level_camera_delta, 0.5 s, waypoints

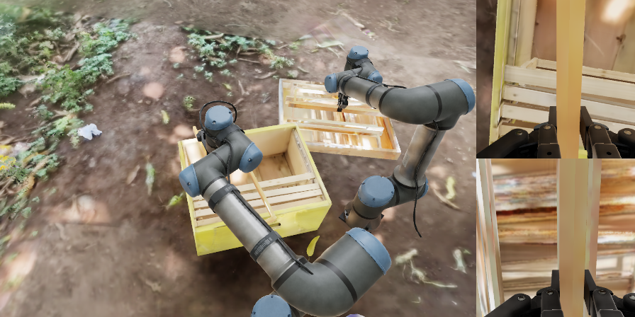R 484 1203 1239, -3 100 -2, -10 -2 -99, 23. L -67 1003 696, -5 100 5, 92 2 39, 23. Camera 1349, 0 79 61, 100 0 0

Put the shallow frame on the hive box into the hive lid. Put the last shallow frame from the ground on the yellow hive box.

R501502500500500500477 L617517593498517501478
